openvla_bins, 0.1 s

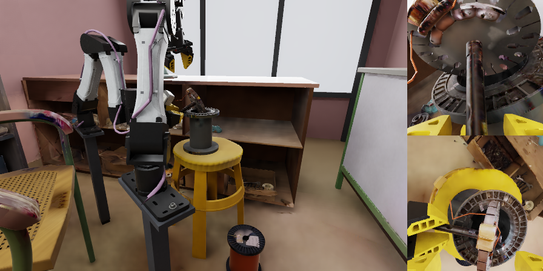R -93 -257 785, 5 75 66, 83 -40 40, 49. L -98 -89 809, 83 -18 54, 52 60 -61, 35. Camera 346, 0 -94 -33

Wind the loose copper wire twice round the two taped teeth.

128 128 128 128 128 128 135 128 128 128 128 128 128 98
